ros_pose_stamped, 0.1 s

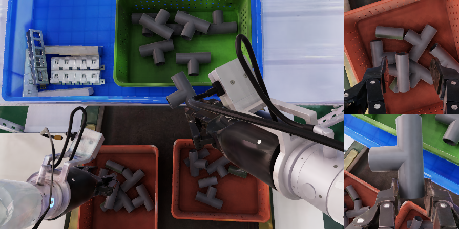R 600 13 413, 46 48 -75, 56 -81 -17, 22. L 484 222 230, 22 -5 -97, -25 -97 0, 42. Camera 455 18 896, 26 8 -96, 6 -100 -6
right_pose: {position: {x: 0.6000, y: 0.0128, z: 0.4127}, orientation: {x: -0.901, y: -0.249, z: -0.307, w: 0.179}}
right_gripper: {position: 0.0223}
left_pose: {position: {x: 0.4839, y: 0.2217, z: 0.2302}, orientation: {x: 0.986, y: -0.127, z: 0.112, w: 0.012}}
left_gripper: {position: 0.0421}

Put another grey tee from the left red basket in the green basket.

right_pose: {position: {x: 0.6203, y: 0.0212, z: 0.4180}, orientation: {x: -0.897, y: -0.237, z: -0.325, w: 0.181}}
right_gripper: {position: 0.0000}
left_pose: {position: {x: 0.4710, y: 0.2246, z: 0.2105}, orientation: {x: 0.988, y: -0.118, z: 0.096, w: -0.001}}
left_gripper: {position: 0.0412}
